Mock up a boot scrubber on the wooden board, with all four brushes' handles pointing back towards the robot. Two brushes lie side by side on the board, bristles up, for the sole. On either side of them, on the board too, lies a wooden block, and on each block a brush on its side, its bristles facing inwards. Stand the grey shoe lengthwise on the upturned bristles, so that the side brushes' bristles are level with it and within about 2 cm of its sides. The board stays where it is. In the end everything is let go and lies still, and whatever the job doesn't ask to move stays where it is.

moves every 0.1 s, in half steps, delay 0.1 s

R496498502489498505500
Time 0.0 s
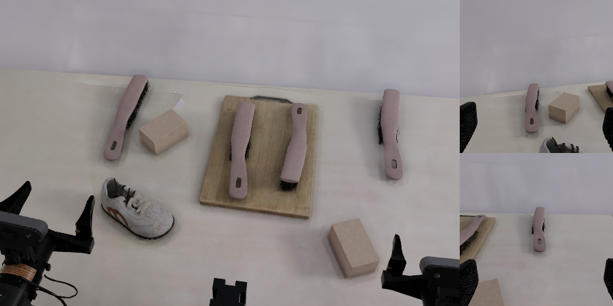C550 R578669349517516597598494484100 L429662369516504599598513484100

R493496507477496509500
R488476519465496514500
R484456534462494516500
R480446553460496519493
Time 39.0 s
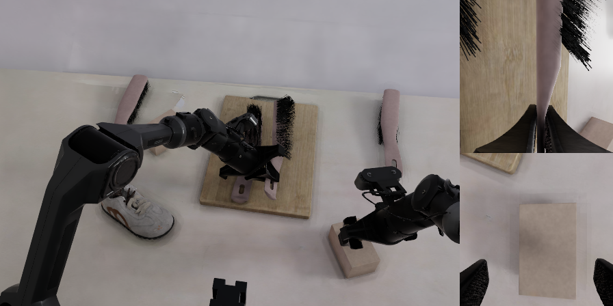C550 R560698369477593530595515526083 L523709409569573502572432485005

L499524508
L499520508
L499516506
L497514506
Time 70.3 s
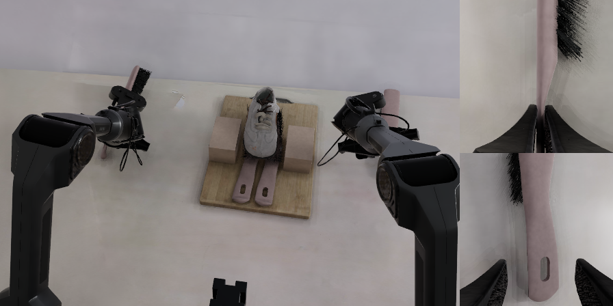C550 R586706427554577533584449482052 L426715445462575554586550490005

L504458500
L502448500
L498440502
L496436502
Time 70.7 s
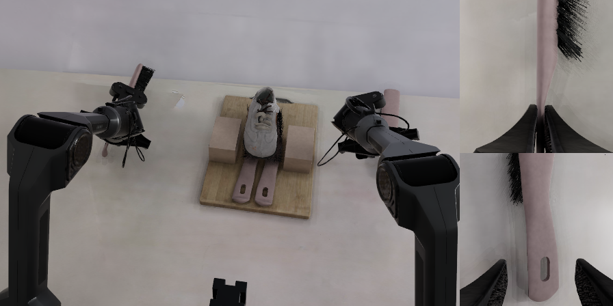C550 R586706427554577533584449482052 L428712445465577554587548488005

L496448502
L496464500
L494476501
L496480502
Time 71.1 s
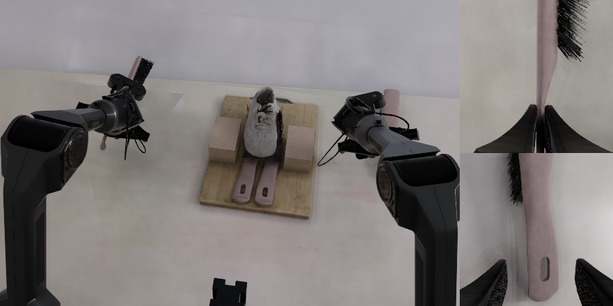C550 R586706427554577533584449482052 L428707445465577554587548488005

L496480502
L496480502
L496484502
L496490502
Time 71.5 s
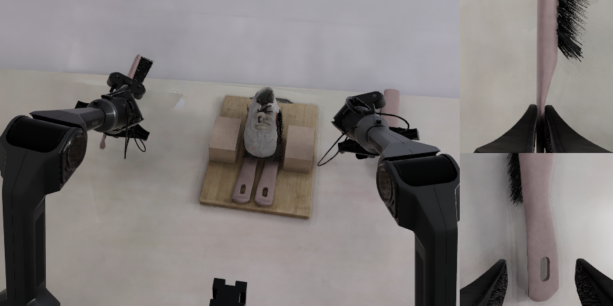C550 R586706427554577533584449482052 L428705445465576554587548489005

L498496500
hold
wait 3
L513480492498500496497
L528460485495500492496
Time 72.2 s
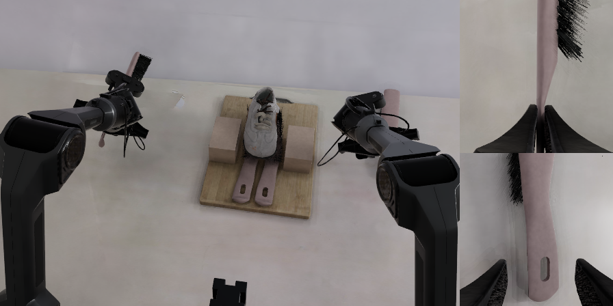C550 R586706427554577533584449482052 L427704445465576554587548490005

L571444466490500481497
L611440449487500471497
L642448436482500462496
L651458429479498456497
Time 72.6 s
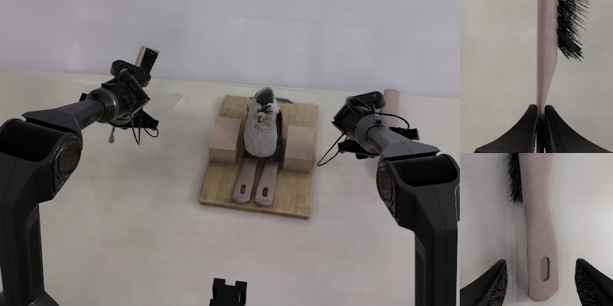C550 R586706427554577533584449482052 L441694438474584548593535489005

L649464427477498452497
L649466429475498453497
L649466429477498452497
L651466427477498454497
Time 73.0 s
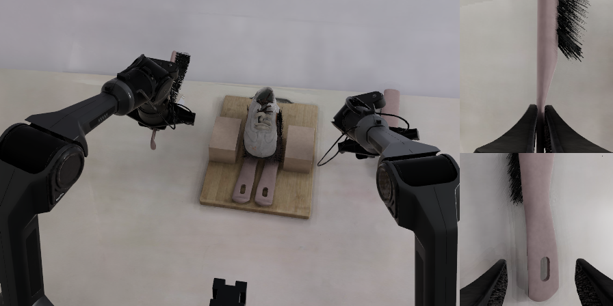C550 R586706427554577533584449482052 L465687427496593536599508490005

L639474432481498460497
L628484439484498466497
L602506454487498475497
L581524469490498481497
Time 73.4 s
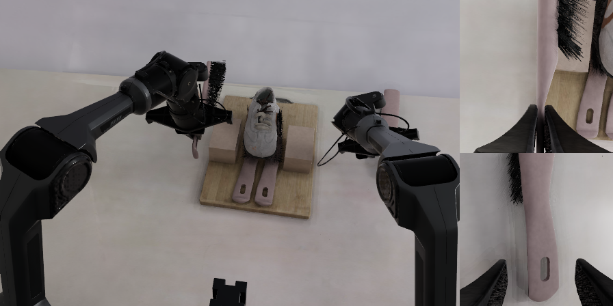C550 R586706427554577533584449482052 L486682416515595528599487491005

L555546484495498491497
L540564496497498494497
L528570499
L522570500
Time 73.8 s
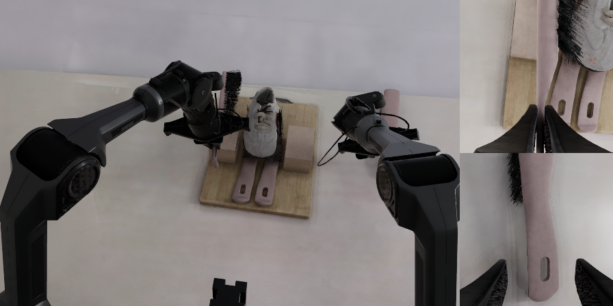C550 R586706427554577533584449482052 L492689414518595526598483492005

L520558500
L518548500
L514538500
L512532499
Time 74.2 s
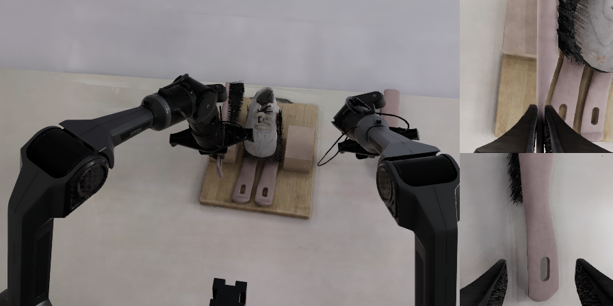C550 R586706427554577533584449482052 L494694414519595525598483493005

L510526499
L508522499
L506520499
L506520497
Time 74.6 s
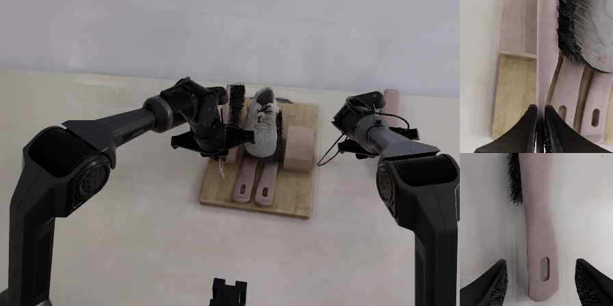C550 R586706427554577533584449482052 L494695414519595525598482493005

L506520499
L506516499
L504510500
hold
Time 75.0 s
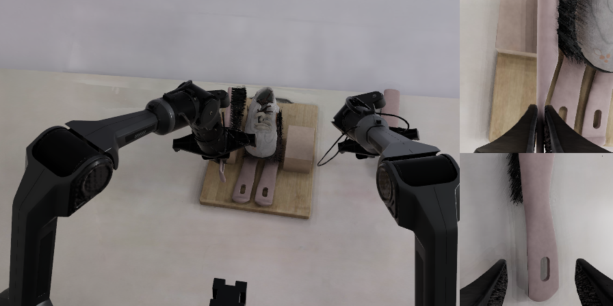C550 R586706427554577533584449482052 L495698414519595525598482493005

hold
hold
hold
R509518507 L500500500504500502497
R519534512 L502500500506498503497
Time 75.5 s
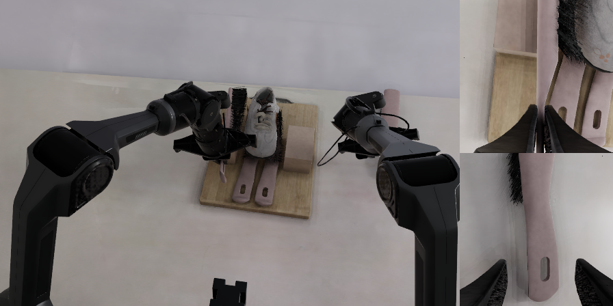C550 R586706427554577533584449482052 L495698414519595525598483493005

R530548517 L502500500506498503530
R539554524 L502496502504500502530
R535540522 L500496500502500500521
R527524521 L498496500
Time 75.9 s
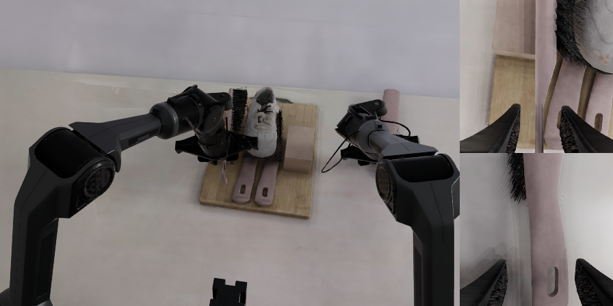C550 R589714428554578532584449483052 L496698414517594528598484492032

R516510516502500500491 L498484498
R510506513502500500492 L498474498
R509506509500500500484 L496454498
R507506507500500500487 L498434498
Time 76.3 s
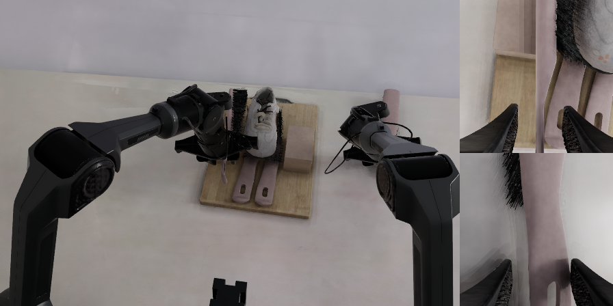C550 R591716430554578532584449483038 L496697414517594528598484493034

R507504507502500500482 L477426493502502502500
R505502508502500500487 L454426485504502502500
R509498505502498500486 L414444473511506505513
R511496505500498502490 L379462465513508507513
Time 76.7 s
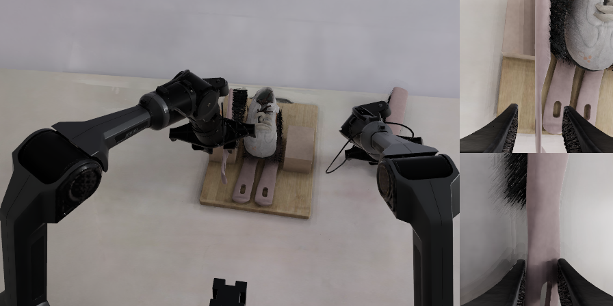C550 R592715430555577532584448482021 L491685412518594531598484491041

R513492505500498502488 L361478463517510508520
R510492503500496502492 L359484467523512509514
R510490503500496502487 L361484467525514509520
R506488501500496502490 L363486467527514509514
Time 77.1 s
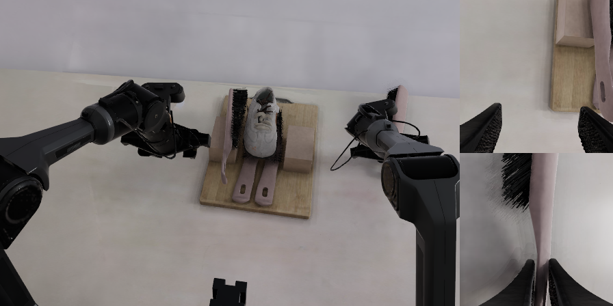C550 R595714430555577532583448480007 L470683405515591537598489486063

R500484502 L363486467525514507520
R498474500 L367486465523512507514
R500460500 L380486467521512506520
R502448502 L388488468519510504514
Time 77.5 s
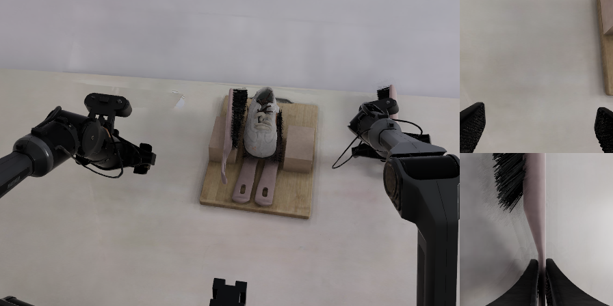C550 R595713430553578532585449483004 L443681399513586549597498478093

R502438502 L413490476514508502507
R504432502 L435490481510508501500
R506444503 L458492489506506499500
R507460505 L473494489
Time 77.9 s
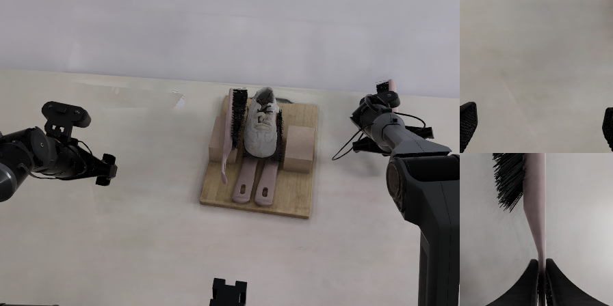C550 R594707430553579532585449485004 L430680396514583555597501474099

R506472503 L489498491
R506476503 L499498492
R506476503 L503500494
R506476503 L503500494
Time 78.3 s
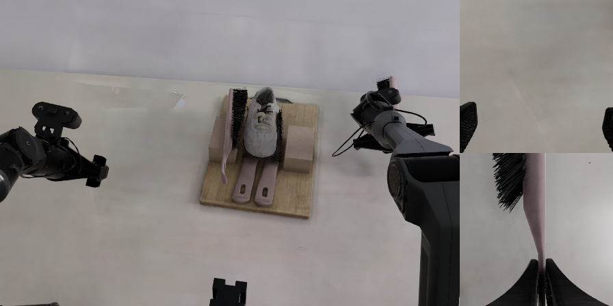C550 R594706430553579532585449485004 L428679395514582555596501473099

R506480503 L503500494
R504486504 L504500496
R502494502 L502500496
L502500498
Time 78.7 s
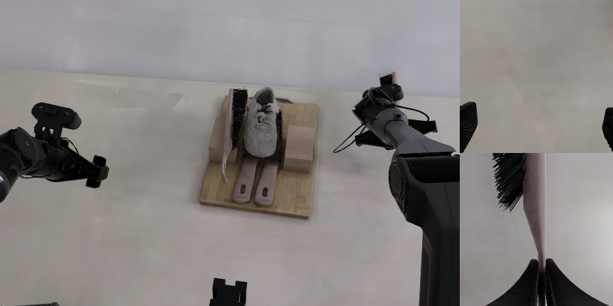C550 R595703430553578533585449483004 L428679395515582555596500473099

hold
hold
hold
R485482494500500504497
R471464489501500510497
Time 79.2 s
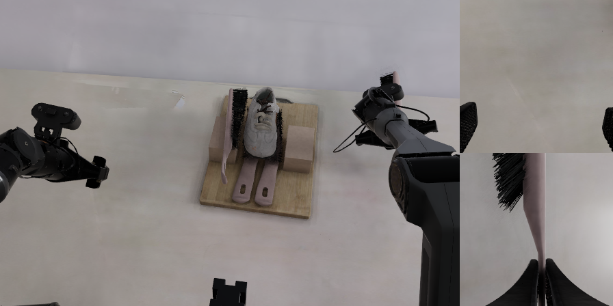C550 R595703430553578533585450483004 L428679395516583554596500473099

R427454474504500522497
R389454460506500532497
R360468451507500542497
R349484445505500546497
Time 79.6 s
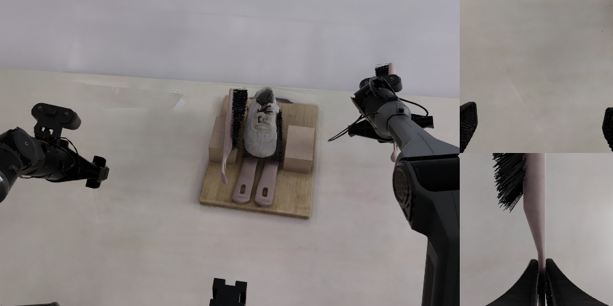C550 R585694426544583535590461480004 L428679395516583554596500473099

R349492443506502550497
R349494445508502553497
R347492449510502553497
R348490451512502551497
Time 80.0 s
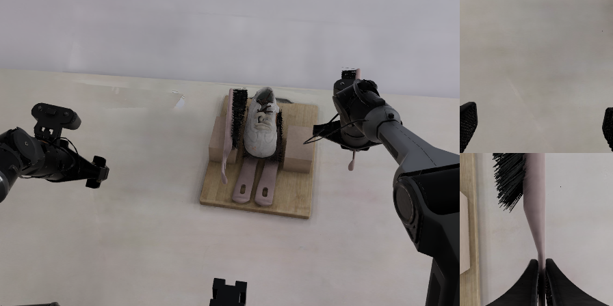C550 R560690417521590538597487478004 L428679395516583554596500473099

R360498457509502545497
R371508462508502537497
R398524473505502528497
R421536481504502522497
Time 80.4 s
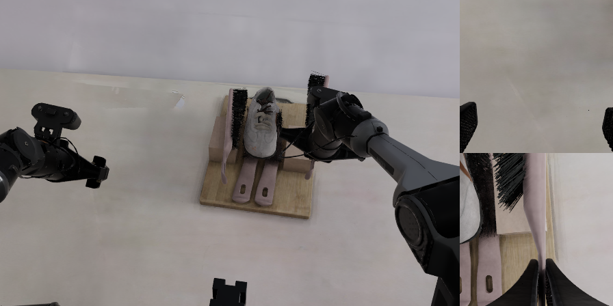C550 R539689410501591542597510476004 L428679395516583554596500473099

R449550492504500514497
R466560500503500508497
R476560503
R482562500
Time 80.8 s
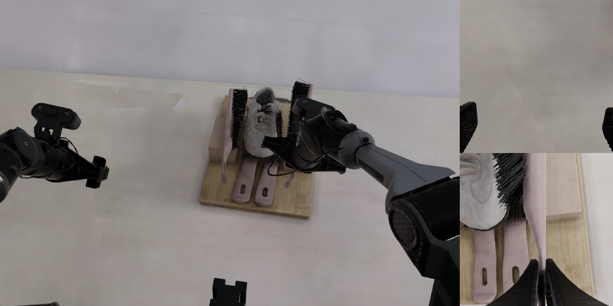C550 R531696408494589544595518475004 L428679395516583554596500473099

R488550499
R490542499
R492530499
R494524497
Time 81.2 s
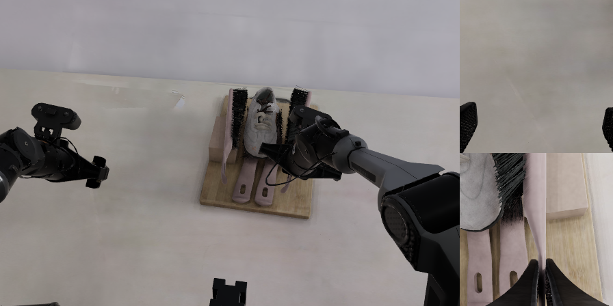C550 R530699409494589544595519474004 L428679395516583554596500473099

R494522497
R493522495
R493522495
R494522497
R496518496
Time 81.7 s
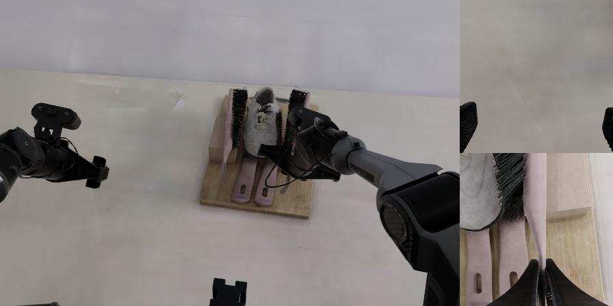C550 R530701409494589544595518475004 L428679395516583554596500473099

R498510498
R500504498
hold
hold
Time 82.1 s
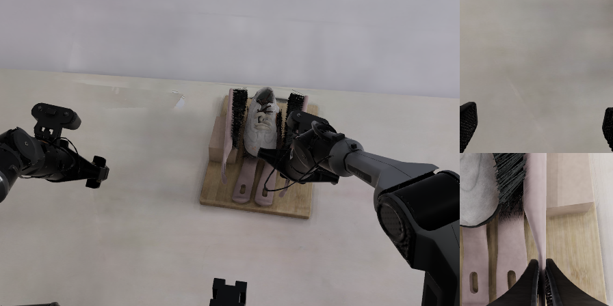C550 R529702408494590544595518476004 L428679395516583554596500473099

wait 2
R496502502498500498497
R492506503495498494497
R494504503495500494531
R496498502498500496531
R500498500498500498521
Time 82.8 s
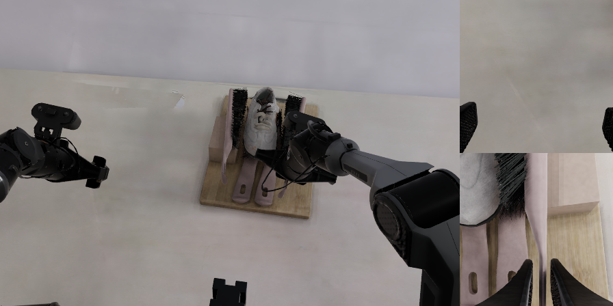C550 R528703409495590543596516477031 L428679395516583554596500473099

hold
R502488500
R502476498
R502458498
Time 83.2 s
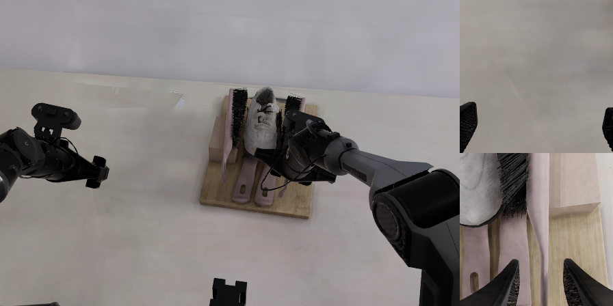C550 R528702409496590543596515476033 L428679395516583554596500473099

R500440498
R515426486502496500500
R527420473504492498500
R558428447507484493517
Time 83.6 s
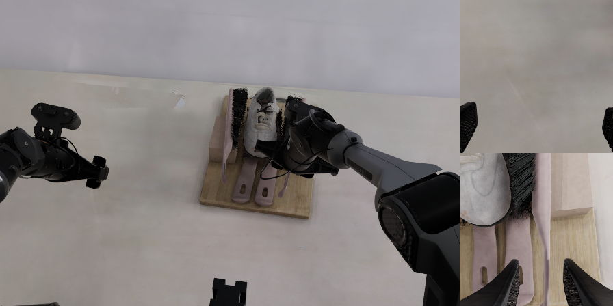C550 R529693408496590544596515478033 L428679395516583554596500473099

R586444426509480487517
R603458412510474485524
R605464414516470484517
R603464416519468486525
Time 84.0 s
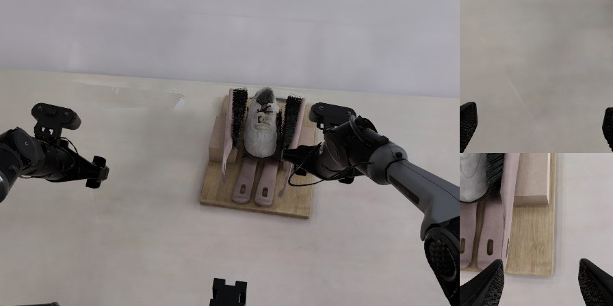C550 R545684394497588547599508492065 L428679395516583554596500473099

R601464416519468486518
R597466417517470486524
R596468419517472486517
R575472433513478489508
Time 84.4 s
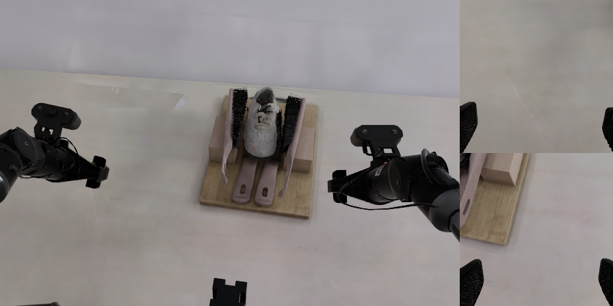C550 R562679380495583555600501509098 L428679395516583554596500473099

R556480445509484493500
R536488460504490498500
R523494469502492500500
R510498481
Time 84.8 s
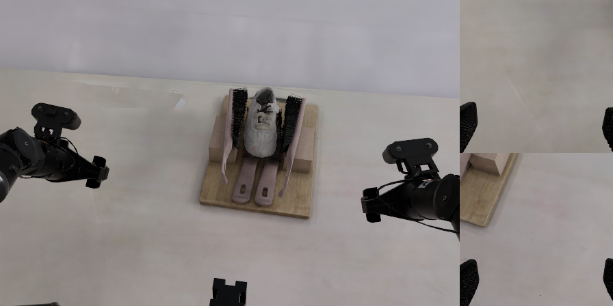C550 R571676374494581558599496516099 L428679395516583554596500473099

R501500488
R497500492
R497500492
R497500492
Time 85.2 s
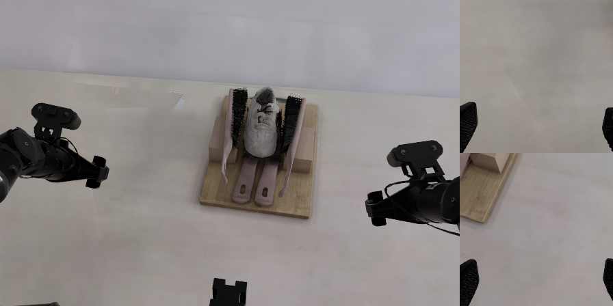C550 R571676373493581558598496517099 L428679395516583554596500473099

R497500492
R499500494
hold
hold
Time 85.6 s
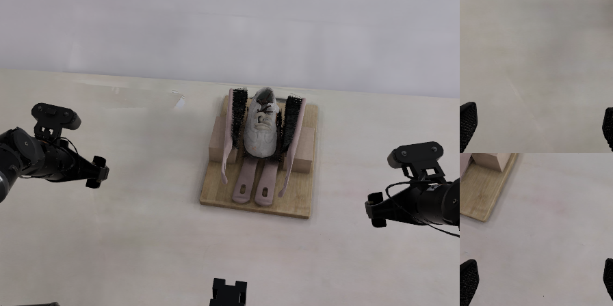C550 R571676372492581558598497517099 L428679395516583554596500473099

hold
hold
hold
hold
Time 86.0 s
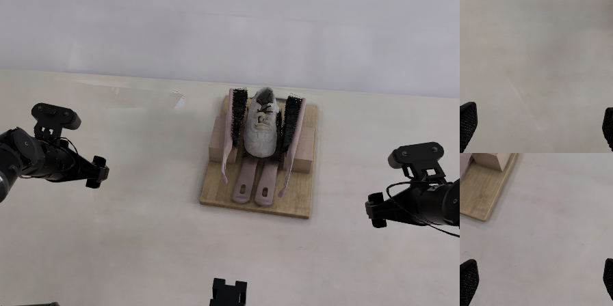C550 R571676372492581558598497517099 L428679395516583554596500473099

hold
hold
hold
hold
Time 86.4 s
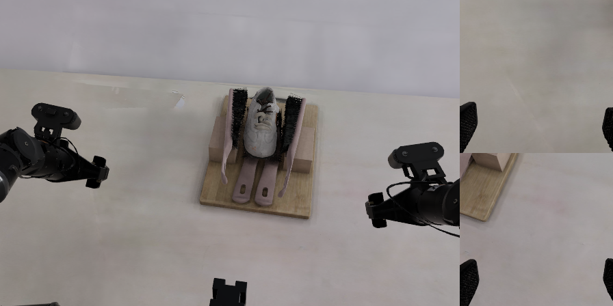C550 R571676372492581558598497517099 L428679395516583554596500473099

hold
hold
hold
hold
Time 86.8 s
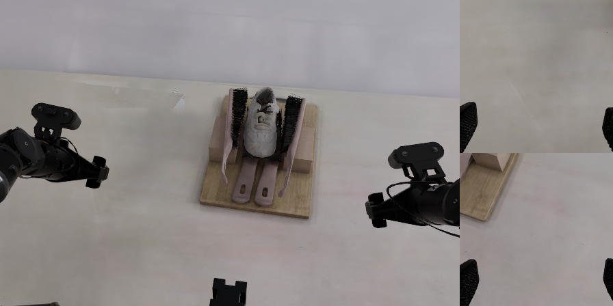C550 R571676372492581558598497517099 L428679395516583554596500473099

done
